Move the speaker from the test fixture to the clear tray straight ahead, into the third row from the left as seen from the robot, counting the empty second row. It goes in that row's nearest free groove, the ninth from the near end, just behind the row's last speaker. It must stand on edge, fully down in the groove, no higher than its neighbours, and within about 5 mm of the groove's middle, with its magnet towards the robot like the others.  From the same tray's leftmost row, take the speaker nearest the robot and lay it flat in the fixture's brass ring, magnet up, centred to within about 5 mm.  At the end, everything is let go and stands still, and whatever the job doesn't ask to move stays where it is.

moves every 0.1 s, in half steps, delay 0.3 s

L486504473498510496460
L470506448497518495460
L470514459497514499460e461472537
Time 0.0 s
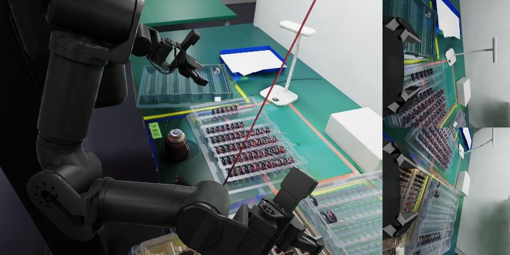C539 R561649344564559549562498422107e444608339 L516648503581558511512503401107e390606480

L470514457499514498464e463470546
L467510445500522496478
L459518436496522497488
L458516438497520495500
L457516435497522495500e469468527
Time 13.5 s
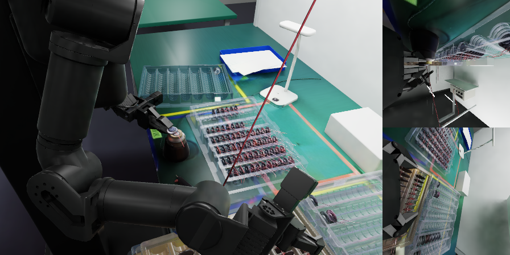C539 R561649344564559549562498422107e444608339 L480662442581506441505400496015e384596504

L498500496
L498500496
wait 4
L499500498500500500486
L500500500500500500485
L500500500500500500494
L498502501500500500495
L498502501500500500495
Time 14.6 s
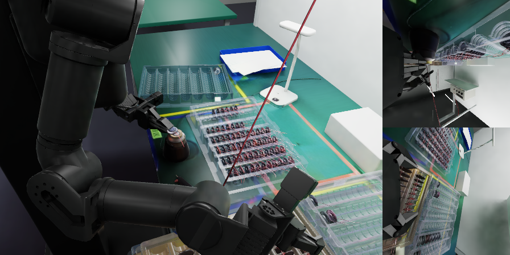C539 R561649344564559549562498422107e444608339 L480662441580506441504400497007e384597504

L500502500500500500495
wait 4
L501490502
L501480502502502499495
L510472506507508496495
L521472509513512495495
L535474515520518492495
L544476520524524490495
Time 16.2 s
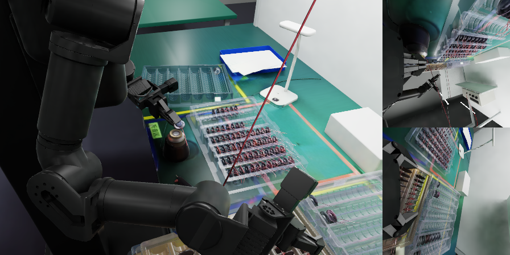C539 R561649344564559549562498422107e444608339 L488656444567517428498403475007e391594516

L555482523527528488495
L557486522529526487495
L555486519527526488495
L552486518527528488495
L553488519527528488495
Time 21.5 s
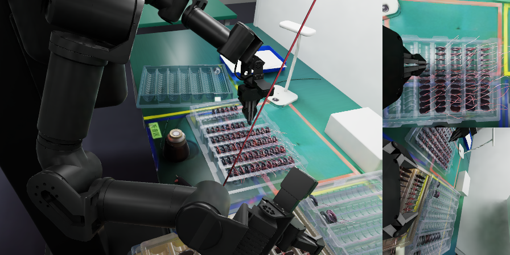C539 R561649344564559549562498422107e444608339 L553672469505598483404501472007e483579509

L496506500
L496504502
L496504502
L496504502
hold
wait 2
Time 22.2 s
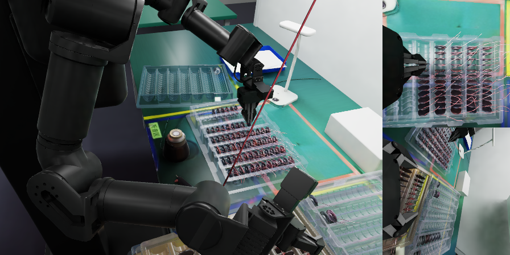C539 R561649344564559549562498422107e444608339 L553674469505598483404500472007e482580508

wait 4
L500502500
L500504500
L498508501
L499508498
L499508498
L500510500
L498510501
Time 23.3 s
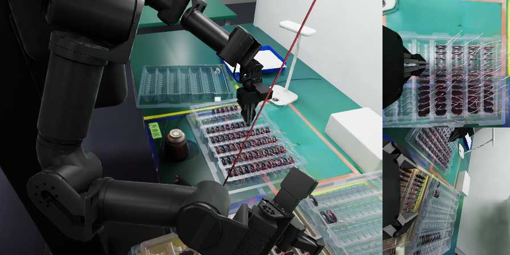C539 R561649344564559549562498422107e444608339 L553675469505598483404500472007e482581508

L500500500
hold
hold
hold
hold
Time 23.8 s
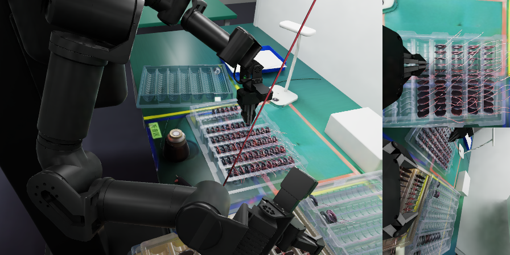C539 R561649344564559549562498422107e444608339 L553676469505598483404500472007e482581507

L500498500
L500494500
L500496500
L503500501
L503504501
L502506499
L502506499
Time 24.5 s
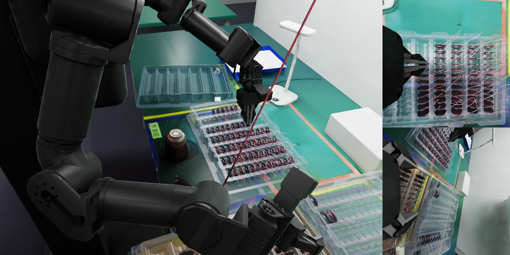C539 R561649344564559549562498422107e444608339 L552675469505598483404500472007e482581508

L502506499
L502506499
L503506501
L502504499
L502504499
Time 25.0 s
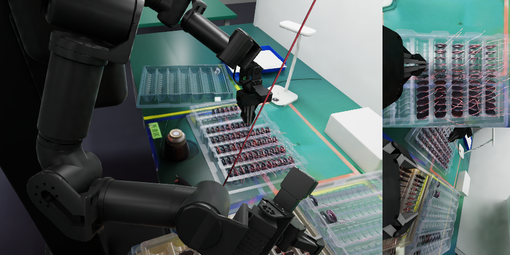C539 R561649344564559549562498422107e444608339 L552677469505598483404500472007e482582507

L502506499
L502506499
L500500500
hold
hold
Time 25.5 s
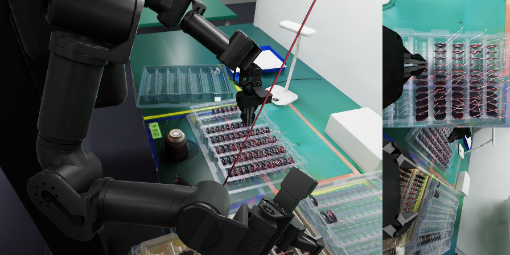C539 R561649344564559549562498422107e444608339 L553678469505598483404500472007e482582506

hold
hold
L500500500500500500514
L500500500500500500506
hold
hold
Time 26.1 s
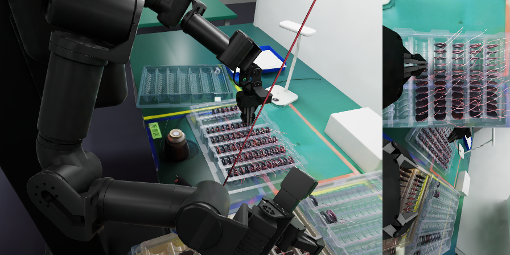C539 R561649344564559549562498422107e444608339 L553678469505598483404500472007e482582506

hold
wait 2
L500494500
L500488500
L499476503
L501464506
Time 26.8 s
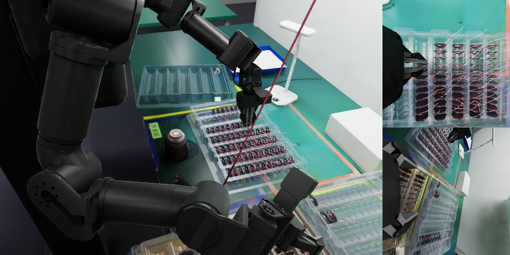C539 R561649344564559549562498422107e444608339 L552678469505598483404500472012e482582506

L488458515
L475456525
L458470536
L447484541
L448494539
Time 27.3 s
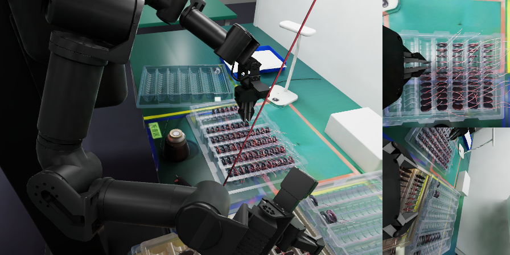C539 R561649344564559549562498422107e444608339 L549672470505599484404500473012e480580512

L444500539
L441498538
L442500540
L465500523
L472504519
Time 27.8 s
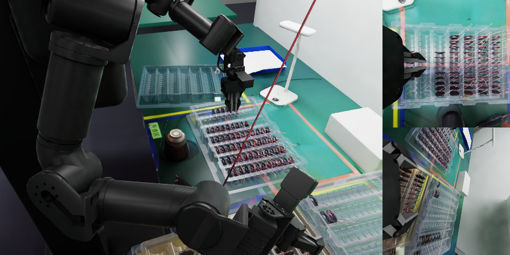C539 R561649344564559549562498422107e444608339 L537669480505599484404501473012e470578525

L471504518
L468506521
L474504516
L480504513
L487506509
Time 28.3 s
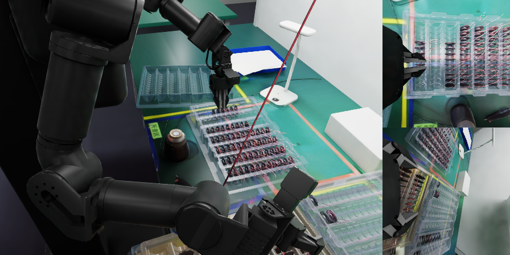C539 R561649344564559549562498422107e444608339 L527670486505599484404500472012e462578533

L490508507
L491508505
L491510505
L491510505
L491508505
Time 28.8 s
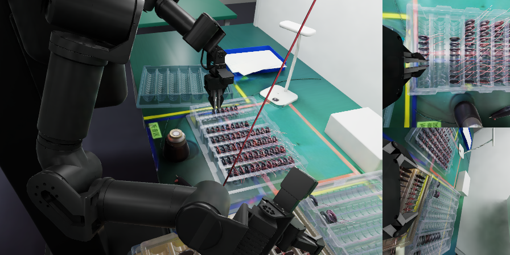C539 R561649344564559549562498422107e444608339 L522671488505599484404500472012e458578535

L496504505
hold
hold
hold
hold
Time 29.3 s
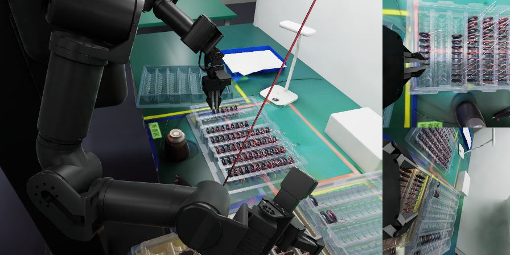C539 R561649344564559549562498422107e444608339 L521673489505599484404500472012e457578535

hold
L502506499
L501510497
L499508498
L500508496
L501512497
L501514497
L499514498
L499514498
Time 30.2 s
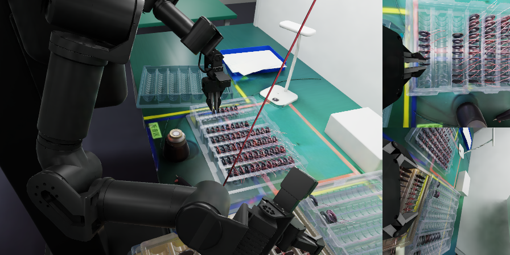C539 R561649344564559549562498422107e444608339 L521675489505599484404500472012e457579535

L498514496
L498508496
L500504496
hold
hold
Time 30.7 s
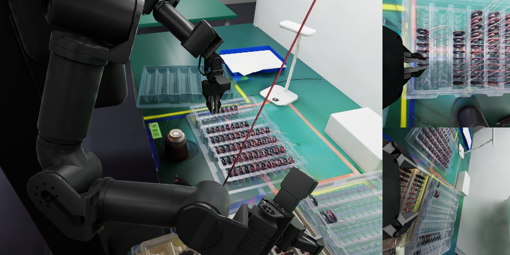C539 R561649344564559549562498422107e444608339 L521678489505599484404500472012e457580534

hold
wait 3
L500500500498500501488
L500500500498500501488
L501500502500500500495
L499500503500500500495
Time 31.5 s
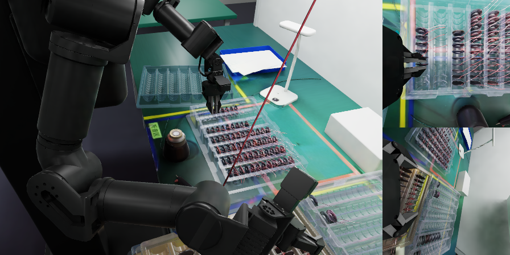C539 R561649344564559549562498422107e444608339 L521679489505598483404500472009e457581534

L501500502500500500495
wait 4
L501490502
L501480502
L500464500
L503454501
L496448493492494502495
L493448488486488503495
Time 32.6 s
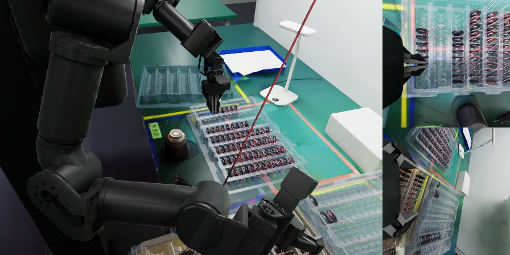C539 R561649344564559549562498422107e444608339 L520677489504598483404500472007e456580534

L488456481480480504495
L478466475474476507495
L475472475472474508495
L475476475472472508495
L473478474473472510495
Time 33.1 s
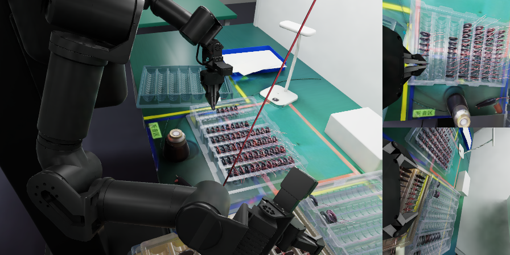C539 R561649344564559549562498422107e444608339 L518665485504596472407493463007e452577538

L473478474473474510495
L473480474472474508495
L473482474471474509495
L473484474471474509495
L474484476472472508495
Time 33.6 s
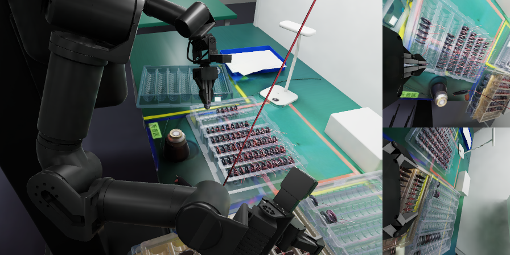C539 R561649344564559549562498422107e444608339 L512659477507586450420475446007e442579540

L471486475472472508495
L471490475473474510495
L470492473472474510495
L472492472471474509495
L469496476473474510495
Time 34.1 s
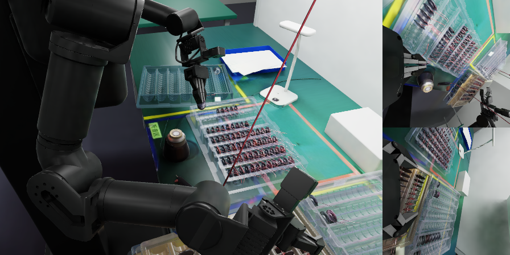C539 R561649344564559549562498422107e444608339 L506654470516571432437454437007e430581541

L468496474472474510495
L468496474471474509495
L468500474472474510495
L467502472472474510495
L469502471473474510495
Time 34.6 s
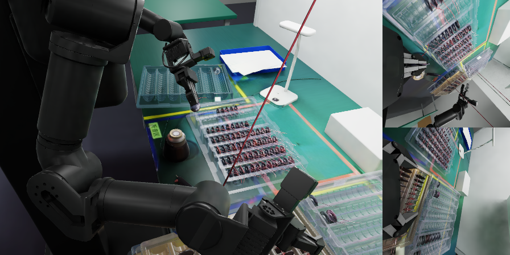C539 R561649344564559549562498422107e444608339 L501651463530553421456434439007e419581540

L467504472472474510495
L468502469471474509495
L468504469472474510495
L470506468470474511495
L471508470469474510495
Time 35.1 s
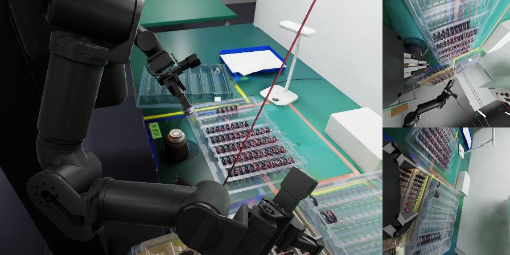C539 R561649344564559549562498422107e444608339 L494651456546535419475417450007e408583537

L471510470471474509495
L470510468472474510495
L470510468472474510495
L480508479480484506495
L482508482485486506495
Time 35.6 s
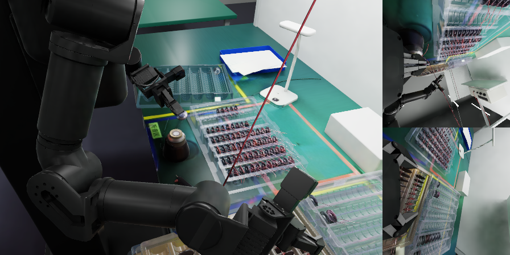C539 R561649344564559549562498422107e444608339 L489652450561520424490406467007e399587530

L488506486484484504495
L484508482482486505495
L488506486487490505495
L492504489490490503495
L493504490490490503495
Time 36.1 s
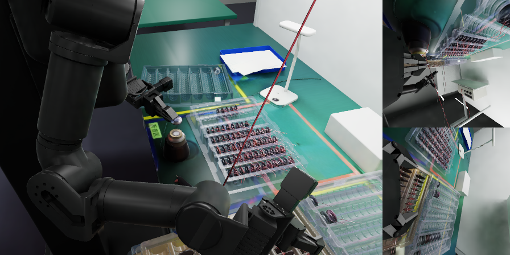C539 R561649344564559549562498422107e444608339 L484654445573510433500401485007e391591520

L489504488488490504495
L490504489488490504495
L493502490492492502495
L495500496
hold
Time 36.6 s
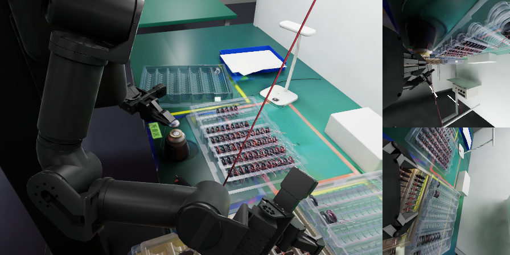C539 R561649344564559549562498422107e444608339 L482655442579507439504400494007e388593515

hold
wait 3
L499510498
L499518498
L501516497
L504512498
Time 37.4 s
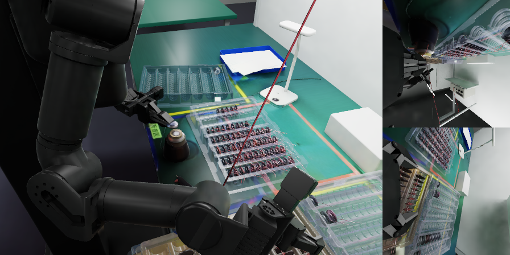C539 R561649344564559549562498422107e444608339 L481656441580506441504400497007e387594513

L502512499
L502512499
L504512498
L504512498
L502506499
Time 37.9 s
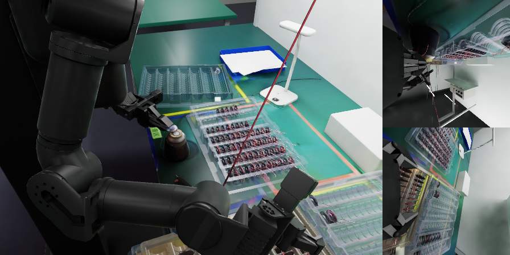C539 R561649344564559549562498422107e444608339 L480660441581506441505400497007e387596511

hold
hold
hold
L503500501500502500514
L503500501500502500510
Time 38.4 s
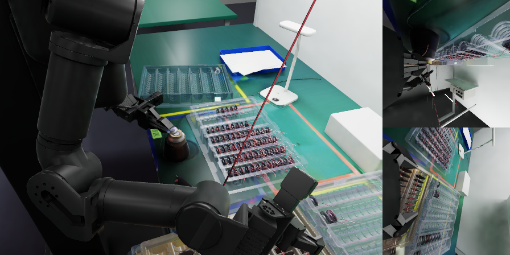C539 R561649344564559549562498422107e444608339 L480661441581505441504400497007e388597510

L503500501500500500507
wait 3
L494500505
L489500508
L483500511
L484500513
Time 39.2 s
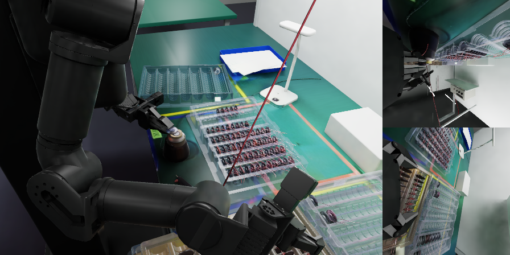C539 R561649344564559549562498422107e444608339 L480662441580505441504400497015e388597510

L489500510
L496496505507500510500
L497492504515500519500
L498484501517500523500
L497484499518500525500
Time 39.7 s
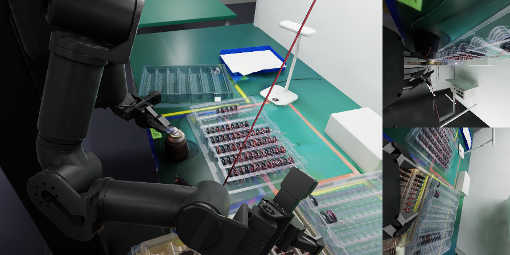C539 R561649344564559549562498422107e444608339 L477662443580508440506400496015e387595512

L499484498517500523500
L499484498516500521500
L499488498508500511500
L500492500
hold
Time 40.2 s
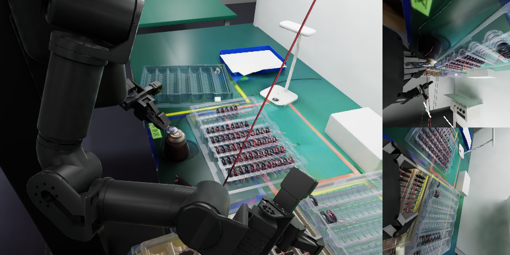C539 R561649344564559549562498422107e444608339 L477660443576532443526405481015e384589517

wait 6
L506500495
L513500491
L518498486
L518498486
L512498489
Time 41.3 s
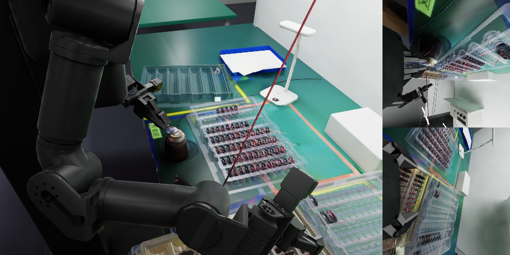C539 R561649344564559549562498422107e444608339 L478659443574538445531408478015e384587518

L511498490
L511500490
L511498487
L511498490
L507498492
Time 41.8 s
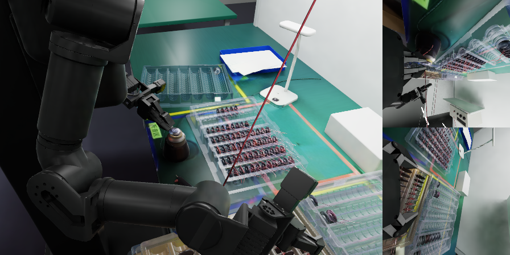C539 R561649344564559549562498422107e444608339 L481659441574538445531408478015e384590516

L506498495
L504498495
L503498496
L503498496
L504498495
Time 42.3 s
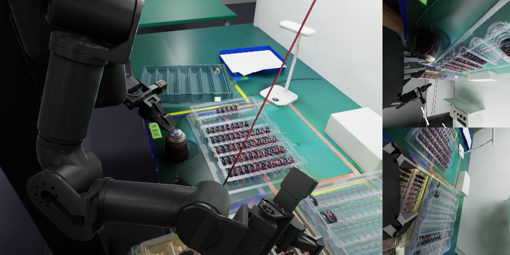C539 R561649344564559549562498422107e444608339 L482659440574538445531408478015e385591515

L504498495
L503498496
L503498496
L503498496
L503498496
L503498496
L495490503
L489480508
L477464517
L466454522
L475470513
L488492502
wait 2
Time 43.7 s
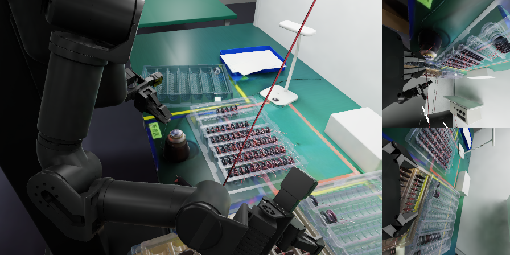C539 R561649344564559549562498422107e444608339 L478652443574538445530407478015e383585520

hold
L499484503500500500540
L494468505500500500540
L489458508500500500540
L486456507500500500540
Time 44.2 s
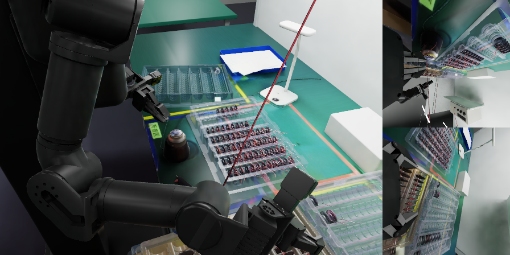C539 R561649344564559549562498422107e444608339 L477652443574538444531407478015e382583521

L487458505500500500540
L487462505501500502535
L490480503501500502520
L496494500500502500508
hold
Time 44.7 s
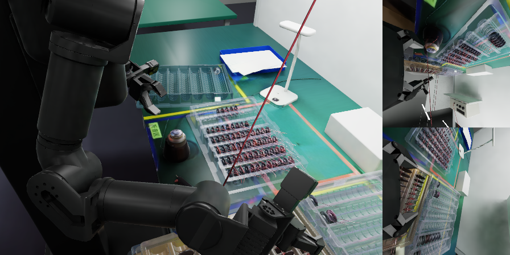C539 R561649344564559549562498422107e444608339 L475640445575537445530407478093e381576526

hold
hold
hold
hold
hold
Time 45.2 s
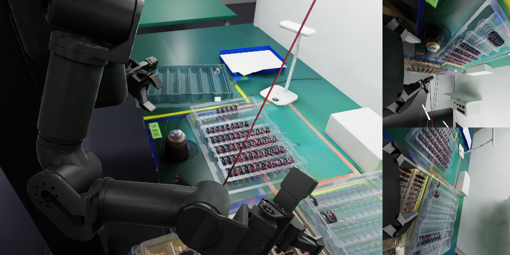C539 R561649344564559549562498422107e444608339 L474639445574538445531407478107e381574528

hold
hold
hold
hold
hold
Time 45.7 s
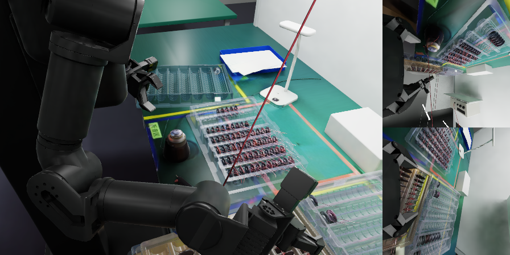C539 R561649344564559549562498422107e444608339 L474639445574538445531407478107e381574528

hold
hold
hold
hold
hold
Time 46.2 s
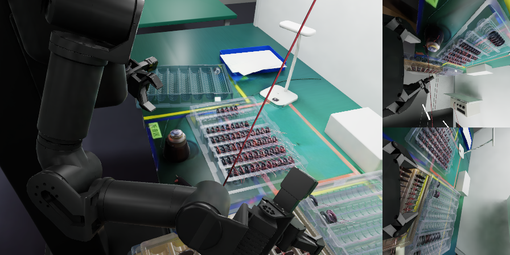C539 R561649344564559549562498422107e444608339 L474639445574538445530407478107e381574528

done
